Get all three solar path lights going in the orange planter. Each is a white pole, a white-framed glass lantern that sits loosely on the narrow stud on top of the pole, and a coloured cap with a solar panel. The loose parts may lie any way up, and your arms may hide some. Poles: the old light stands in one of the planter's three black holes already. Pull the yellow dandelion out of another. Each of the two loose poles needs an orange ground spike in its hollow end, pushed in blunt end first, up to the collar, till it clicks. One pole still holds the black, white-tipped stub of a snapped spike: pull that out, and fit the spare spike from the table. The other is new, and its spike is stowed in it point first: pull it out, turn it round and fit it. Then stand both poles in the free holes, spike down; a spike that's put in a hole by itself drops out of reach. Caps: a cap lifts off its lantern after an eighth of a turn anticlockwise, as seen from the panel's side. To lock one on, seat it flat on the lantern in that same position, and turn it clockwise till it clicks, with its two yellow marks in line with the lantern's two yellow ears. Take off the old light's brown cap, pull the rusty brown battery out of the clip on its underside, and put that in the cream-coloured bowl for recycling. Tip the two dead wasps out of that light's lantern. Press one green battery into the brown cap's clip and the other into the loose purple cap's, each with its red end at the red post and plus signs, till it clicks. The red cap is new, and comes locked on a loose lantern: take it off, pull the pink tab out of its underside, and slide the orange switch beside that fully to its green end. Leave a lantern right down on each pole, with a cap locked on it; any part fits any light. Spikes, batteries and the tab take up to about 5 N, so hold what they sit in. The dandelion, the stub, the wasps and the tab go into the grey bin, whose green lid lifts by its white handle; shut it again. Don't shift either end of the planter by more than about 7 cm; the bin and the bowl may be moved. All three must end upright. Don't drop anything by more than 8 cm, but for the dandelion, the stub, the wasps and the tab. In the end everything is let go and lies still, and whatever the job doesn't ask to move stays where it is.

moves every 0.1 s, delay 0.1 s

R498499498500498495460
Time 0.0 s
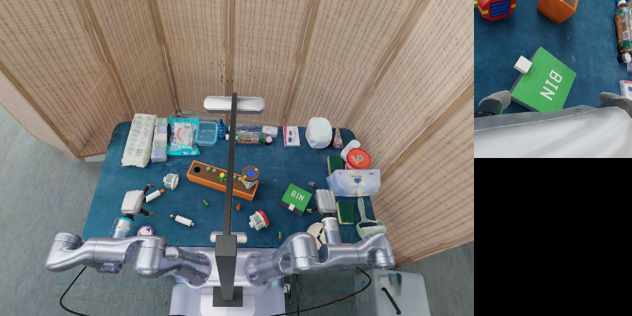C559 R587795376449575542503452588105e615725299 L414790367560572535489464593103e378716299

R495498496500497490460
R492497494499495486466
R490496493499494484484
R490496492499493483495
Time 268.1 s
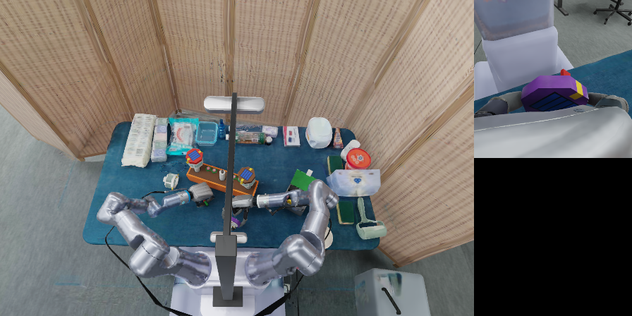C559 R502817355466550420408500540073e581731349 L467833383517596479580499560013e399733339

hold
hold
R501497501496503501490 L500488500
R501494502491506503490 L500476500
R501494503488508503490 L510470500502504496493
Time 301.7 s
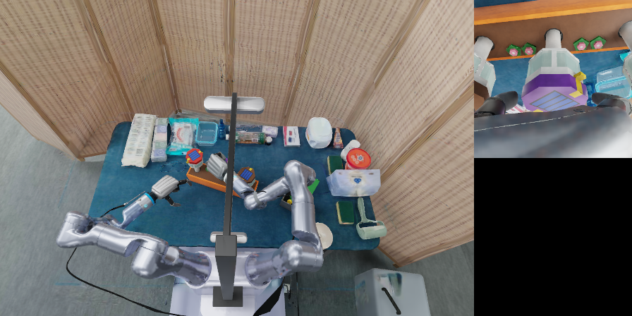C559 R488782408521586547409499541090e556707358 L446792375569571490544469584088e381715315

hold
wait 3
R498490495
R497479491
R505474491497504503500
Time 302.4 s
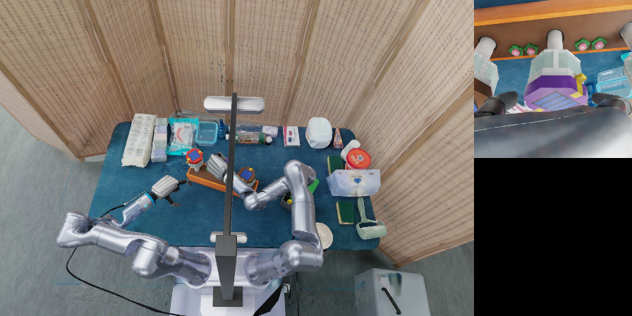C559 R487780407521586547409500542090e557705358 L446792375569571490544469584088e381715315

R516477491493509505500
R526485494491512506500
R530491495490513507500
R531496497490513506500
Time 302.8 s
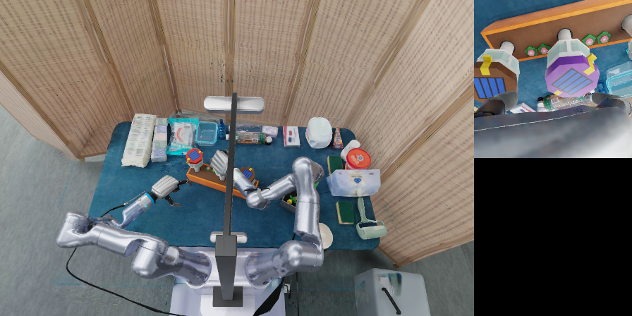C559 R494773404520591536415498553090e561697355 L446792375569571490544469584088e381715315

R528495497491512506500
R524497495492508505500
R522499494492505504500
R517501492492502503500
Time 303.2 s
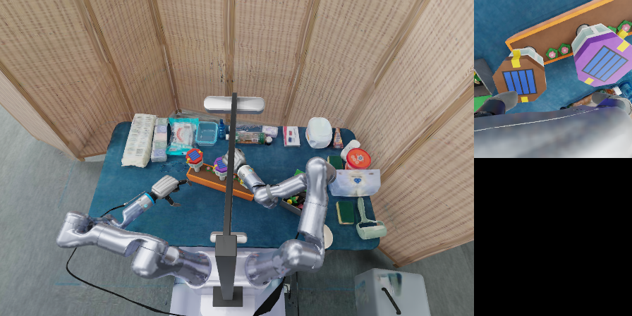C559 R506771402517596521424499565090e570693352 L446792375569571490544469584089e381715315

R514502491493499502500
R507502493496498501500e515498493
R505502495497498500500
R504502493496497500500
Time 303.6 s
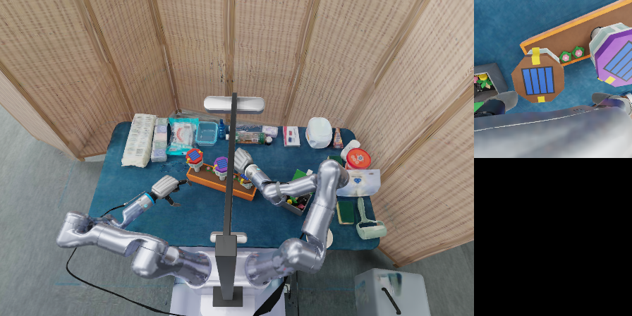C559 R511772400515598514424503565090e577690348 L446792375569571490544469584089e381715315

R504502495497498500500
R503502496498499501500
R503502495497498501500
R504502495497498500500
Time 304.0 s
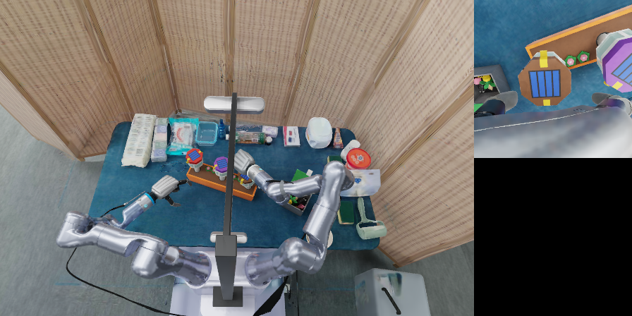C559 R513773398514598510422505563090e580689346 L446792375569571490544469584089e381715315

R504501496497498500500
R505502496497498500500
R505502497498498500500
R503500498
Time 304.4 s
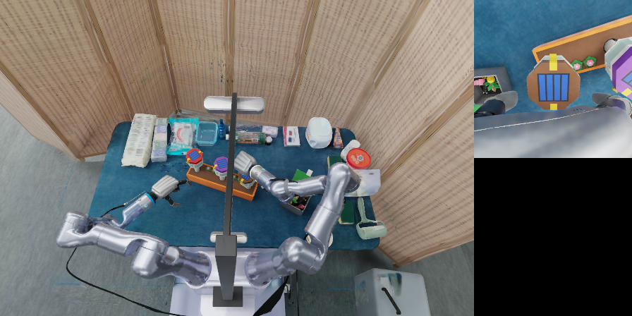C559 R514774396514599507421507560090e583687344 L446792375569571490544469584089e381715315

hold
hold
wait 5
R500506500
R501512499
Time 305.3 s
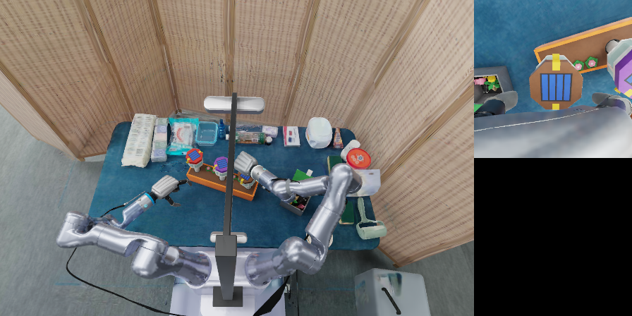C559 R515774396514599506420508559090e584687343 L446792375569571490544469584089e381715315

R501509500
R502507501
R502507502500501500500
R503509501
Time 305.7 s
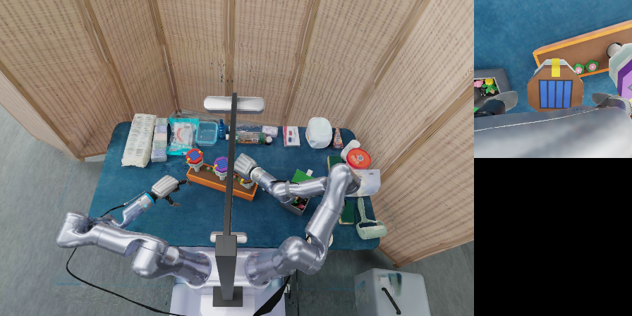C559 R515778395514599506419507559090e584691345 L446792375569571490544469584089e381715315

R503508502
R502507502
R502507502
R503507502
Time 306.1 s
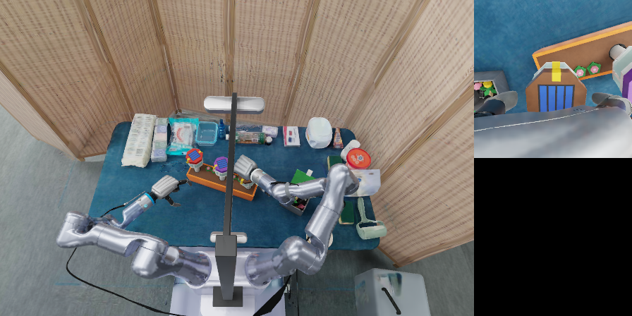C559 R515780395513599506420507559090e585694346 L446792375569571490544469584089e381715315

R503507502
R502504502
R502502502
R502501502
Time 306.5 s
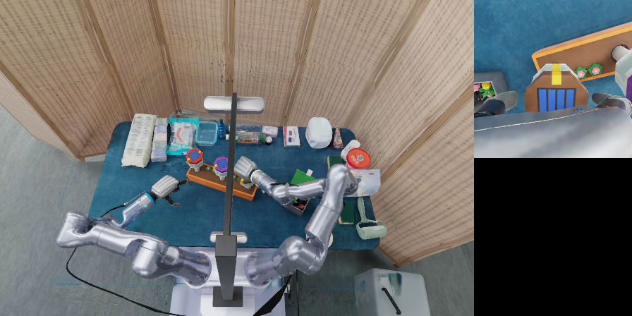C559 R515782395513599506420508559090e585696346 L446792375569571490544469584089e381715315

R502501502
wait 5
R500500500500500500460
R500500500500500500460
R500500500500500500460
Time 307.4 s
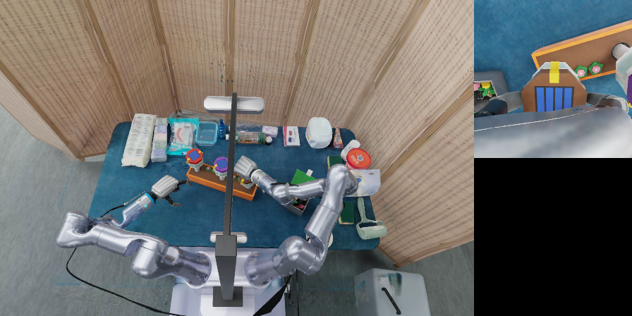C559 R516782396514599506420508559074e585696346 L446792375569571490544469584089e381715315

R500500500500500500460
R500500500500500500460
R500500500500500500460
hold
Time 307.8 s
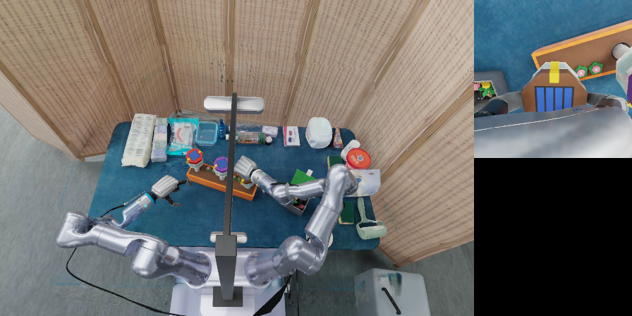C559 R516782396514599506420508559073e585696346 L446792375569571490544469584089e381715315

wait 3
R502500501498500502490
R504500503497500504490
R505500503497500504490
R504500502498500504490
R504500502498500504490
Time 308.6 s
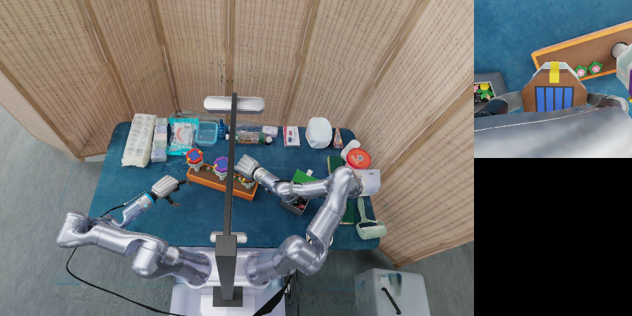C559 R517782397509600503420506559073e589696344 L446792375569571490544469584089e381715315

R505501502497500504490
R505501502497500503490
R504500502497500503490
R502500501
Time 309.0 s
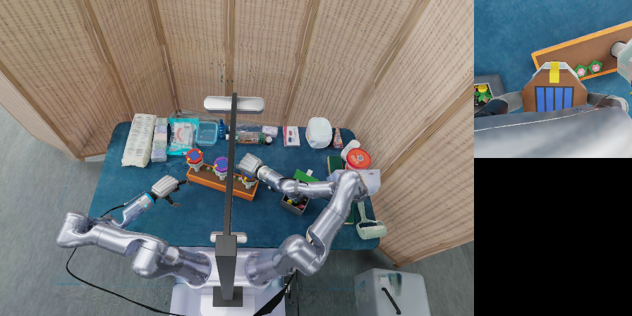C559 R519782398504600500419503559073e593697341 L446792375569571490544469584089e381715315

hold
hold
hold
hold
R501501500500500500529
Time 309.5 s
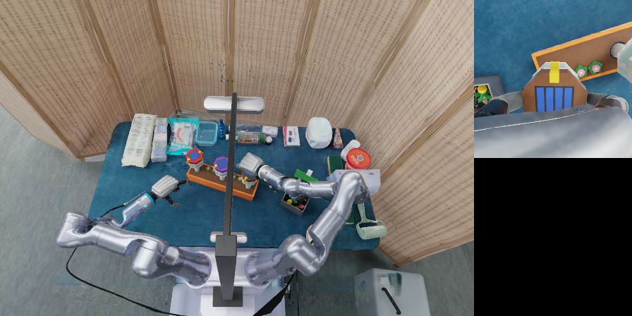C559 R519782398503600498419503559073e593697341 L446792375569571490544469584089e381715315

R501501500500500500529
R500500500500500500520
R499500500500500500506
hold
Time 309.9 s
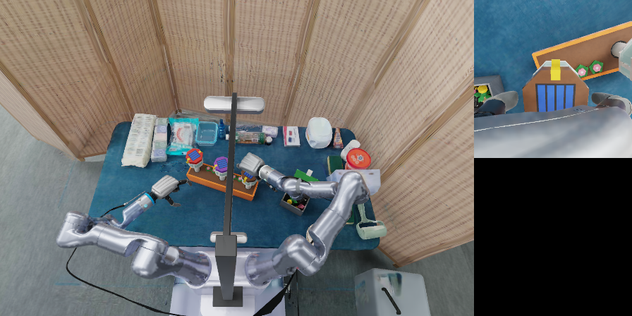C559 R520783398503600498420503559089e594697340 L446792375569571490544469584089e381715315

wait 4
R499488500
R499477500
R510481510500503497500
R521491519500507493500
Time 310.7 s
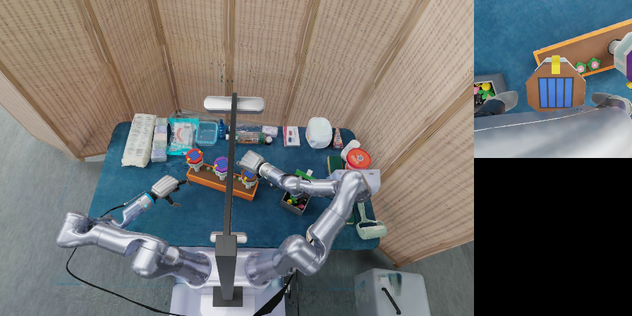C559 R520778399504600498420504560090e592692340 L446792375569571490544469584089e381715315

R521497518501507494500
R521502516501507493500
R526509517499509491500
R529510520500510491500
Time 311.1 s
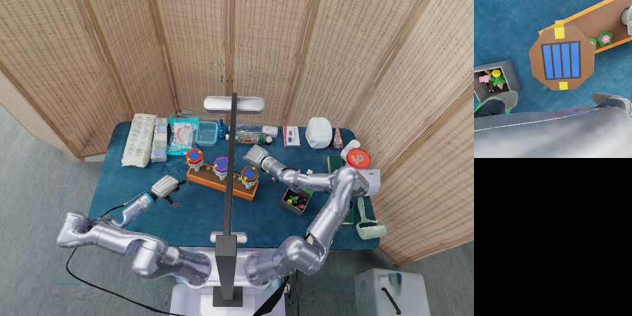C559 R529777406513599497428512568090e587686340 L446792375569571490544469584089e381715315

R530510517499509491500e488499507
R532511514498509490500
R527509511498509492500
R529508509498508490500
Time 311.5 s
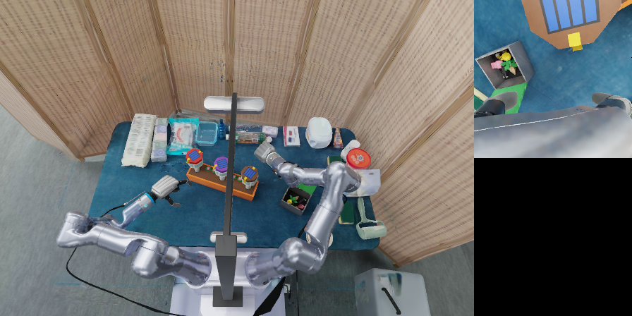C559 R541781413526596493439522577090e580684344 L446792375569571490544469584089e381715315

R532508508498508488500
R527506507498508491500
R526506503497508491500
R532505502496508488500
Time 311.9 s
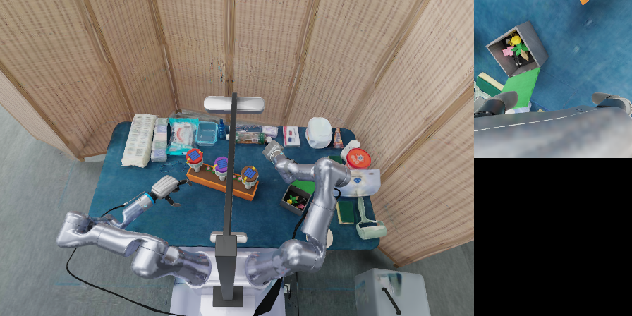C559 R553784416539591487452532582090e573683346 L446792375569571490544469584089e381715315

R523504501497506492500
R521502500496507492500e490502504
R526502498495507489500e485504506
R527501494494510490500
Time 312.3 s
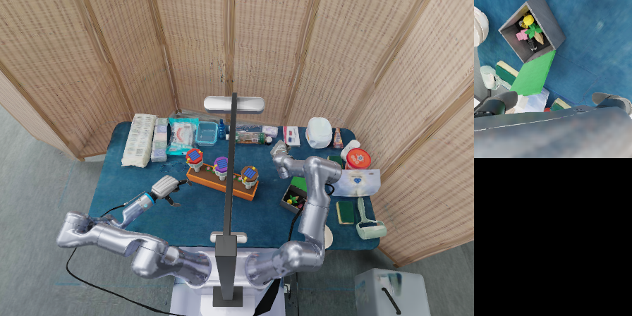C559 R564785416551583478465543583090e566683348 L446792375569571490544469584089e381715315

R527500492493508489500
R522498492494508490500
R520498491494507491500
R515497490494506492500
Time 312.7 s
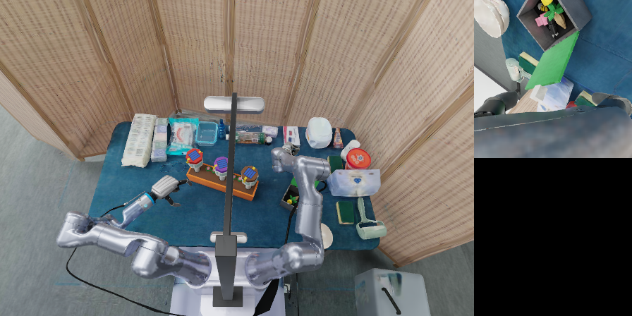C559 R574785413560571465482555581090e559684350 L446792375569571490544469584089e381715315

R513497490494506493500
R506498494497504496500e501505502
R504498495498503498500e502504502
R504498494496502497500
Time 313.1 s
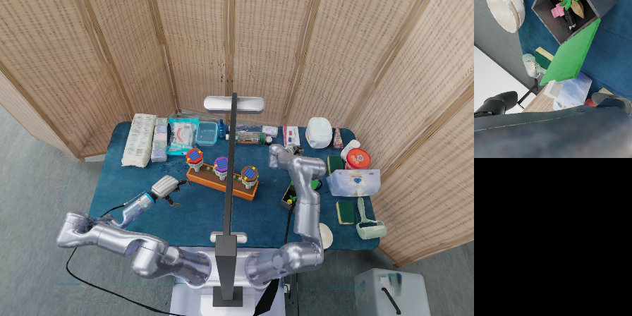C559 R579784410564563456492562578090e557686352 L446792375569571490544469584089e381715315

R503498496497502498500
R501499496498502499500
R501498496498502498500
R502497495497502497500
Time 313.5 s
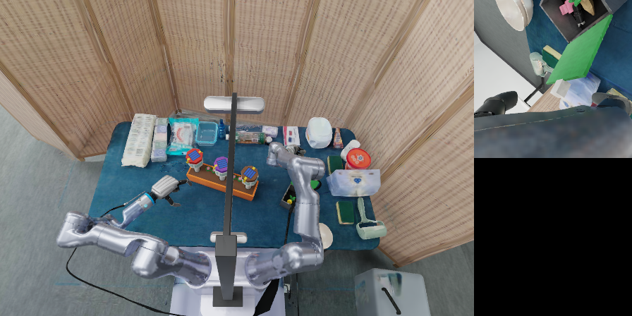C559 R581783408564559452497565576090e556686352 L446792375569571490544469584089e381715315

R501497495497501498500
R501498495497502498500
R502498495497502498500
R500499497
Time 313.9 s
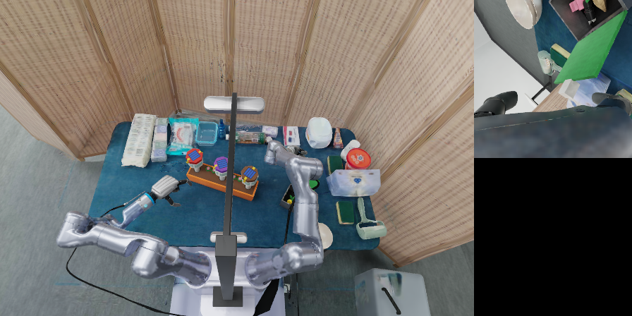C559 R582782406566554448501569573090e555687353 L446792375569571490544469584089e381715315

hold
hold
hold
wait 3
R499504498500500500482
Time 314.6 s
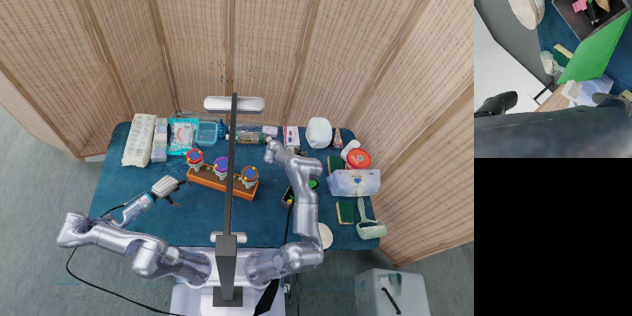C559 R582782405565554447502569572090e555688353 L446792375569571490544469584089e381715315

R498509496500500500482
R498510495500499499492
R498509496
R499507498
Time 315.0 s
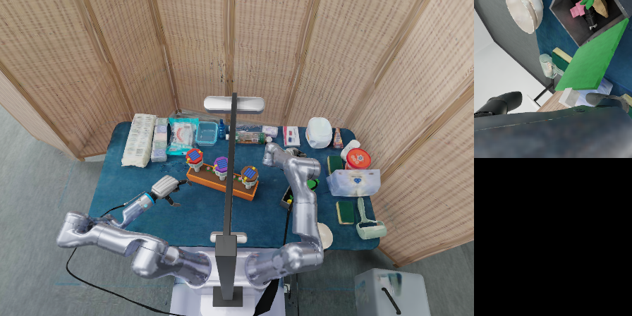C559 R581785404565554447502569572078e554689353 L446792375569571490544469584089e381715315

R500506498
R500506498
R500507497
R500507497
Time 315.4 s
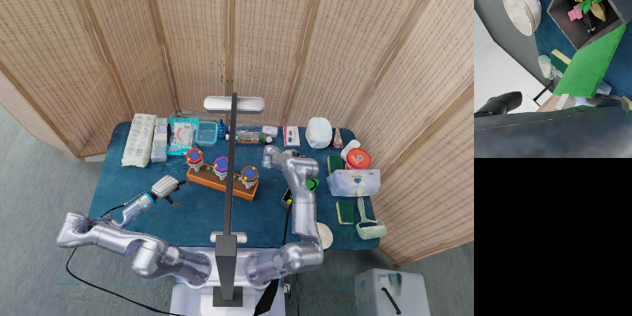C559 R580787403565554447502569573078e553690354 L446792375569571490544469584089e381715315

R500506498
R498501493498500503500
R496497487497500505500
R491495479497499508500
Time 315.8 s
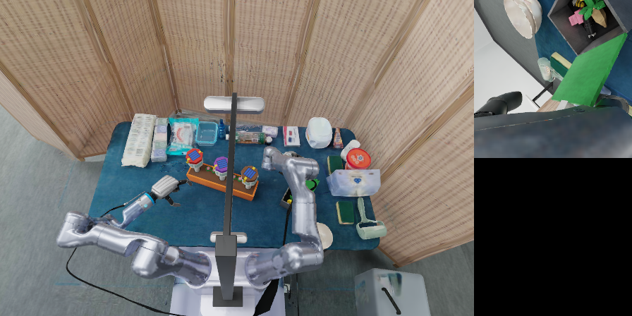C559 R579788401564554446500570571078e554689353 L446792375569571490544469584089e381715315

R487496473496499510500
R486501470495499512500
R486505471496499512500e525487488
R488512472496499512500
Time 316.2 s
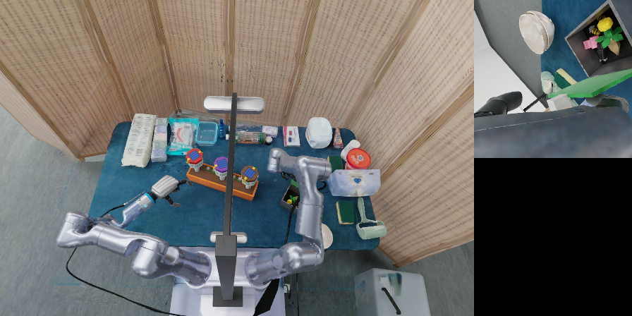C559 R574787391557560444489573567078e560681349 L446792375569571490544469584089e381715315

R489515475496498511500
R491518479496499510500
R492519483496499509500
R495519487497499508500
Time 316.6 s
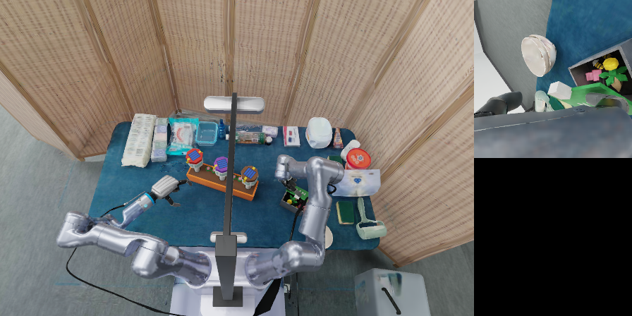C559 R570794381548565441478574563078e568680347 L446792375569571490544469584089e381715315

R496518489497499507500
R498517492497499506500
R498516494497499506500
R499509497499500504500
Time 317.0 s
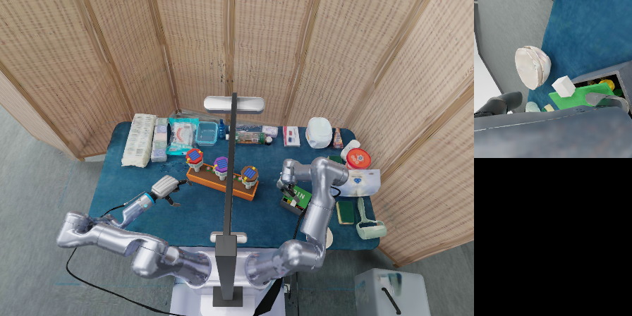C559 R569800378543567439470574560077e572683347 L446792375569571490544469584089e381715315

R499507498500501503500
R499508498499499502500
R500509497498499502500
R500508498499500503500
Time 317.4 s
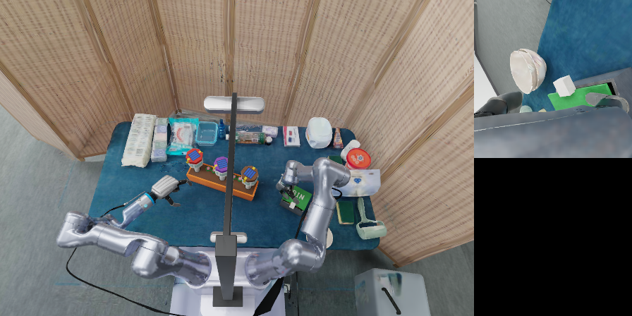C559 R569804377541567439467574559077e574685347 L446792375569571490544469584089e381715315

R500507498
R500507499499500502500
R501507499499500502500e508507500
R501507498499501503500
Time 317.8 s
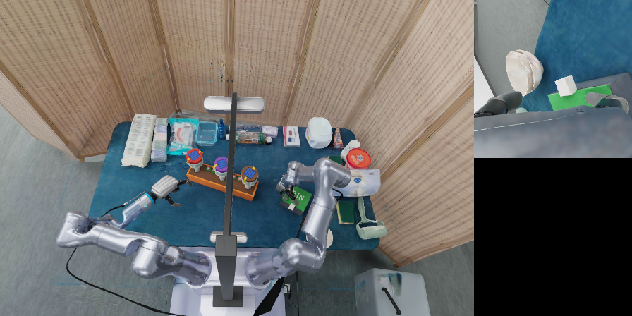C559 R569806377539568438464573558077e576687348 L446792375569571490544469584089e381715315

R500504499
R500503499
R500502498
R500502498
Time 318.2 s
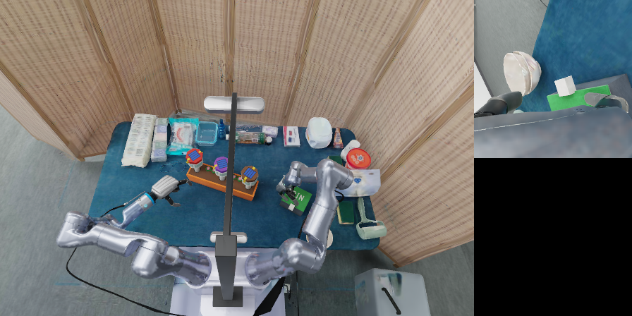C559 R569807377538568437463573558076e578688347 L446792375569571490544469584089e381715315

R500502498
R501502498
R501502498
R500502498
R500502498
R501502498
R501502498
R500502498
R500502498
R498495503
R495487507
R493475511
R493467512
R500472502
